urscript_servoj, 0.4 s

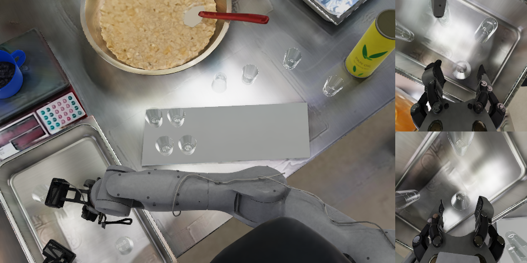R joints -19 -107 20 -47 -36 11 63, 478 225 96, 27 41 -87, 76 -64 -7, 76. L joints 106 -23 -104 -111 33 -47 -44, 349 331 106, 31 -49 -81, -87 -49 -4, 77. Camera 194 53 1194, 27 -16 -95, -51 -86 0
servoj([-0.3234, -1.8751, 0.3542, -0.8248, -0.6228, 0.1890, 1.1025]) # right
rq_move(94) # right
servoj([1.8575, -0.4066, -1.8094, -1.9348, 0.5691, -0.8190, -0.7605]) # left
rq_move(93) # left

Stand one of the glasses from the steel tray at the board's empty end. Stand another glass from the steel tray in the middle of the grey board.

servoj([-0.3400, -1.8784, 0.3405, -0.8044, -0.6254, 0.1835, 1.0747]) # right
rq_move(95) # right
servoj([1.8411, -0.4291, -1.7723, -1.9149, 0.6197, -0.8266, -0.7326]) # left
rq_move(95) # left
